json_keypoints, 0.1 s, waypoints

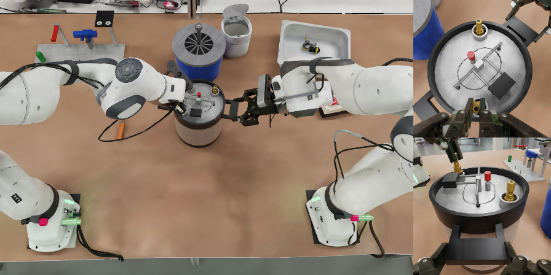R 321 -153 190, 14 84 -53, 99 -16 0, 77. L 301 38 262, 24 -33 -91, -82 -58 -1, 13. Camera -288 -23 1250, 42 -2 -91, -2 -100 2
{"right": {"points": [304.5, -254.0, 253.5, 272.7, -145.4, 190.5, 368.8, -161.0, 190.4]}, "left": {"points": [271.8, 77.8, 371.1, 287.6, 28.6, 261.6, 314.3, 47.4, 261.9]}}

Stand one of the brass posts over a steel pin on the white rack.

{"right": {"points": [305.2, -254.0, 253.9, 292.2, -148.9, 190.5, 349.1, -157.7, 190.3]}, "left": {"points": [275.8, 82.2, 403.6, 296.3, 36.9, 294.0, 312.6, 48.5, 294.1]}}
